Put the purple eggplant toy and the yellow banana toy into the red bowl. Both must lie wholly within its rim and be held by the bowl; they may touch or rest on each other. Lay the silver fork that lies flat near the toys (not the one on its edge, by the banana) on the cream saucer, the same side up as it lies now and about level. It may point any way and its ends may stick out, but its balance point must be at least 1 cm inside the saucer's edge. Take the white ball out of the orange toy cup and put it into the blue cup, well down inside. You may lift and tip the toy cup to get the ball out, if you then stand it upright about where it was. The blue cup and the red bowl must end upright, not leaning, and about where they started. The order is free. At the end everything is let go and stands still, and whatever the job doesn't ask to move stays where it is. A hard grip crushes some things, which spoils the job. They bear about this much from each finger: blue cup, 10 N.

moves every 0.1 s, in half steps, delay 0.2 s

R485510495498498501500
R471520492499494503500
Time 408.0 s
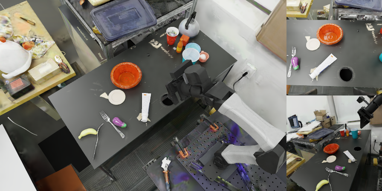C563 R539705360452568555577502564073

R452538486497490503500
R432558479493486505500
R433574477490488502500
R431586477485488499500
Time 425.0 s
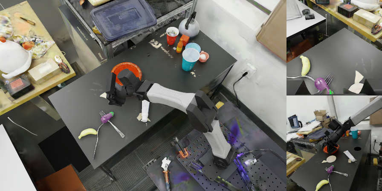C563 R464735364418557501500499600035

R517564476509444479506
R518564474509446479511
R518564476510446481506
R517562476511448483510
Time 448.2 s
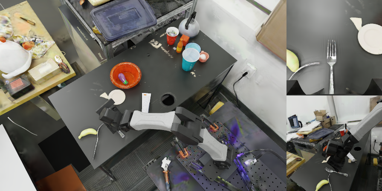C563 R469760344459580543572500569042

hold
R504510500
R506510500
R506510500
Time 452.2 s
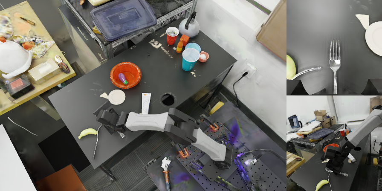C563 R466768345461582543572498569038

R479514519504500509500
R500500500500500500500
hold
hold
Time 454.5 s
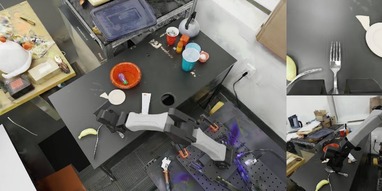C563 R465768345461582543572498569006

R494486502
R494486502
R494486502
R494486502
R494486502
R494490502
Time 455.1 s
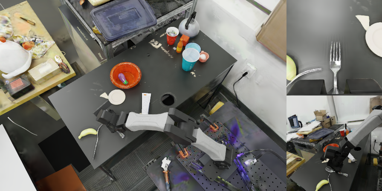C563 R465768345461582543572498569006

R496492501
R498492501
R498494501
R500494500
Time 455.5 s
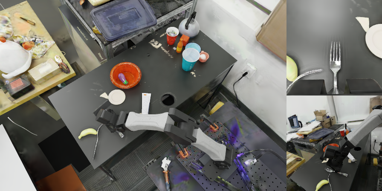C563 R465767345461581543572499569006

R500496500
R498496501
R500496500
R500496500
R500496500
R500496500
R500496500
R501496502
R500496500
R500496500
R500496500
R500496500
R496478501502500506500
R494460502504500509500
R488420507506500517500
R481384512508498525500
R483370545511494528500
R491378576510490526500
R503424595508488516500
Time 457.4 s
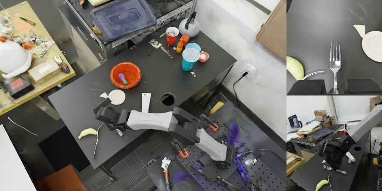C563 R463754346454577545572502569006

R507464600507484508500
R501484592507480506500
R483488551505480507500
R478494549505478507500
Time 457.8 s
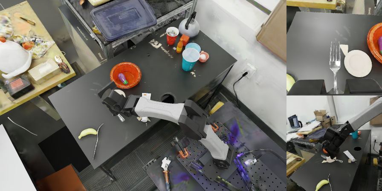C563 R468745364451573548572503570006

R480502559506476504500
R483512573506476504500
R489526560503482501500
R499552563500482496500
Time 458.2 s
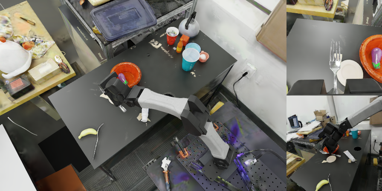C563 R468740371446570546567503574006

R495566560497480493500
R490568551497480493500
R491588527494482490500
R498600507490486485500
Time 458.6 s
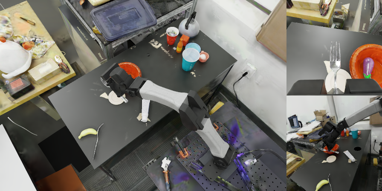C563 R469742385443569545563501578006

R495602493487488484500
R495598487486490486500
R496590484489492487500
R499578485489492489500
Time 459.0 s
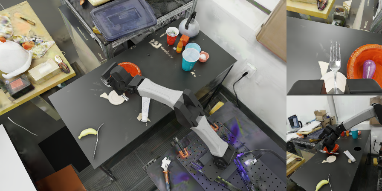C563 R469751388445572542561501579006

R497570486489492489500
R496564489490492491500
R498560488493494492500
R499560485493494492500
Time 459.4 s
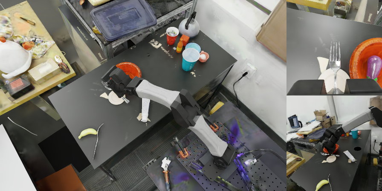C563 R469756387447575540561501579006

R501564487492494490500
R502570484492494490500
R503570486492494490500
R501564485492494490500
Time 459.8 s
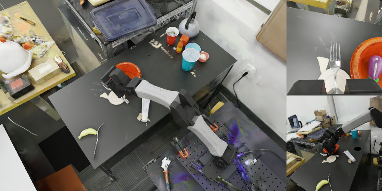C563 R469758387448576539561501580006

R501558487493494492500
R501556487493494492500
R499552487493494492500
R499552487493494492500
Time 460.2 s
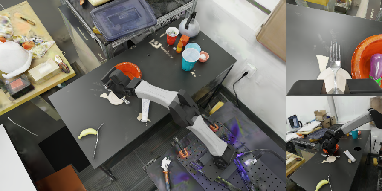C563 R469759387448576539561501580006

R501546487493494494500
R504530488494496496500
R500508494
hold
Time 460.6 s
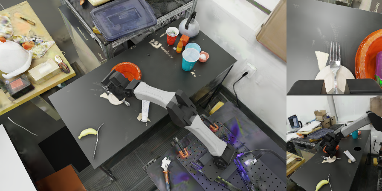C563 R470766386450579535559501581006

hold
hold
hold
R501498502500500500517
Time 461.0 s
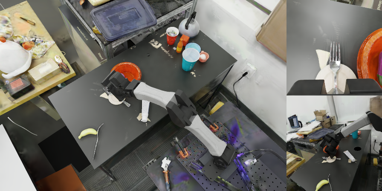C563 R470766385450579535559502581006

R501498502500500500517
R500498500500500500513
hold
hold
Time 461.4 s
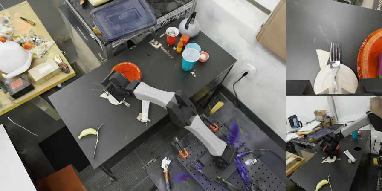C563 R470766385450579535559502581022

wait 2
R502480499
R506462498
R506426489503498501500
R505388485504494505500
R491368467509482512508
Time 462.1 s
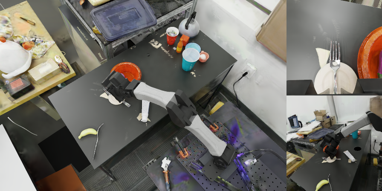C563 R471767384451581533558502581022

R476354449512468521508
R464378435515458527513
R453416424515450528507
R444450423513448529512
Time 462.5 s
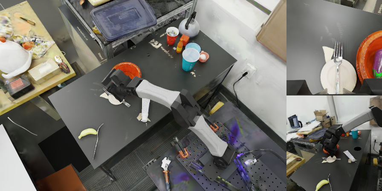C563 R472754379446579529550502587033

R441464426514448531506
R439456431513448534512
R437438437515448539507
R431422439515448544512
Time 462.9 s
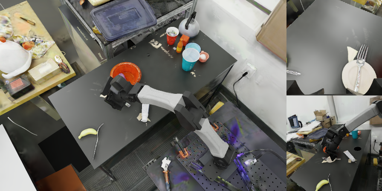C563 R468757366436576514527505596047

R432418436514448546506
R434420434511448545511
R441430435510452541507
R451434446509460535505
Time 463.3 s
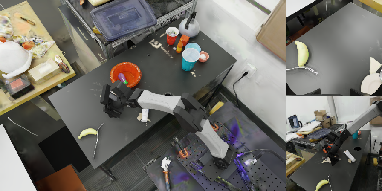C563 R461755357425566498503507600060

R459440454508466531506
R465446460506472528506
R469452465505474524505
R474458467506478521500
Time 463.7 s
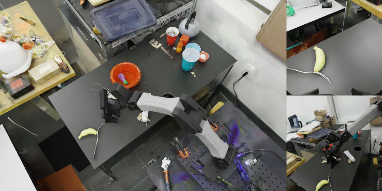C563 R456752350420558485485506599071

R475462469505480519500
R478466476505486518500
R479468478504486516500
R479472478504486516500
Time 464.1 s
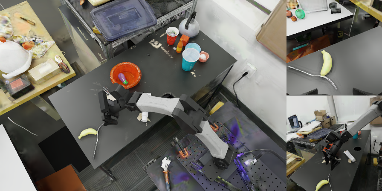C563 R454750346419554477477506597071

R476472477504486516500
R477474479506488515500
R477476485505492513500
R479478491505494513500
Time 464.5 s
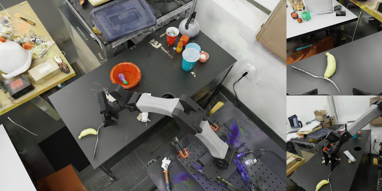C563 R454750344419552473473506596071

R481478495504496511500
R481478496506496510500
R482480498506498510500
R484482498506498510500
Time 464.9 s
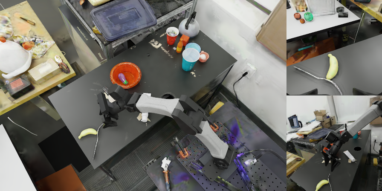C563 R453749343419551472470506595071

R487484499504498509500
R493490498
R500494500
hold
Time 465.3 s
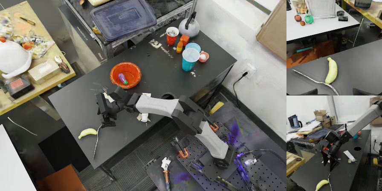C563 R451747343417548472469502595071

R504500499
R504500499
R504500499
R504500499
R504500499
R504502499
R504500499
R504500499
hold
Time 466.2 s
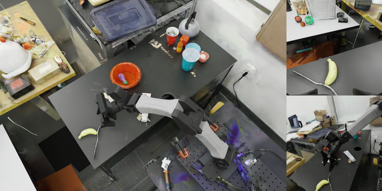C563 R451747343417548472469502595071

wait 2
R503496501
R503496501
R500496500
R501494502
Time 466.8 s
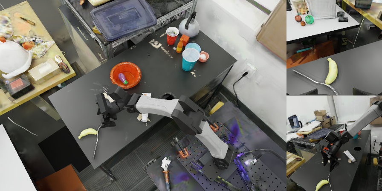C563 R451748342417548472469502595071

R501494502
R484500498502502499500
R467506493503502497500
R444514489504504494500
R427528488505506492500
R430562486502508484500
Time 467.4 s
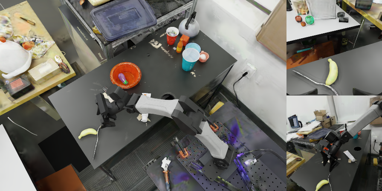C563 R448743342416546472468499595071

R449598485499512475500
R478608493495512472500
R487602501495514472500
R489588504495512476500
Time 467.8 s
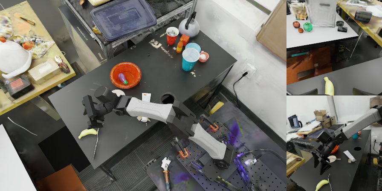C563 R435743338415546473467494594071

R481576505497512482500
R487572499497510482500
R492578495497508482500
R496582495497508482500
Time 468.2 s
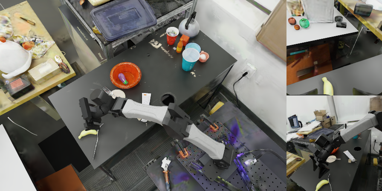C563 R432745339416548476470495595071

R497586497495508482500
R496586500495508482500
R496584500495506482500
R497578499496506484500
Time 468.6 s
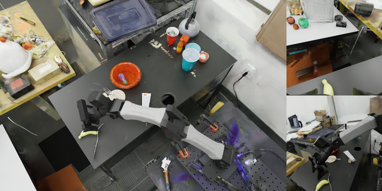C563 R431747338416549476470495595071

R501572497496506484500
R505568496496506484500
R506566498496506484500
R506568498496506484500
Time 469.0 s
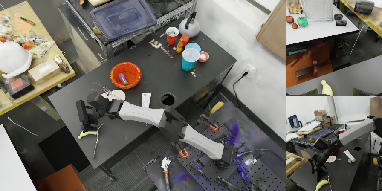C563 R429749338416549476470495595071

R506566500496506484500
R508564499496506484500
R509550496497504486500
R506528498499502492500
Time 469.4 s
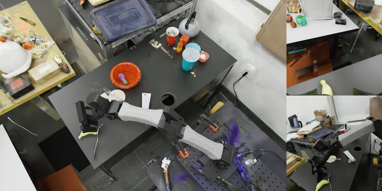C563 R429754338418552477472497596071

hold
R493484505
R493482505502500506500
R496488501
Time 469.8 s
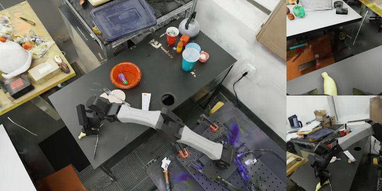C563 R431759338420556477473500596071

R499496503
R498496501
R498496501
R498496501
R499496503
R498496501
R498496501
R498496501
R498496501
hold
R500496500
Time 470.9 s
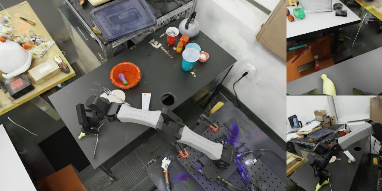C563 R430758338420555478473499596071

R500496500
R500494500
R498490501
R496486501
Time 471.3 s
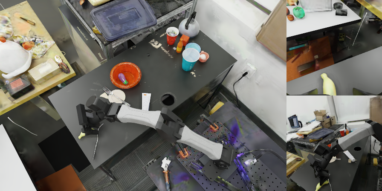C563 R431760338420556478473500596071

R496488501
R498498501
R500506500500500500500
R502520499499500496500
R506532498498500494500
R508542499497500493500
R509550496496500491500
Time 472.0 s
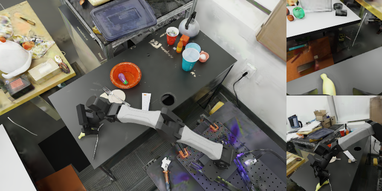C563 R430759338420555478473499596071

R509552496496500491500
R509554496496500491500
R511556496496500491500
R511556496496500491500
R511556496496500491500
R511556496496500491495
R511556496496500491495
R511554496496500491490
R511548496496500491490
R507528497498500494495
R502506499499500498490
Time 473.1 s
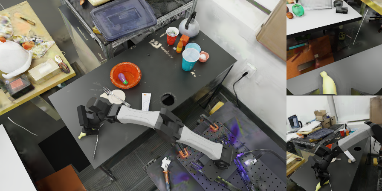C563 R431764337421557477473501596056

R498490501500500500490
R498488501501500502490
R498488501501500502490
R498488501501500502490
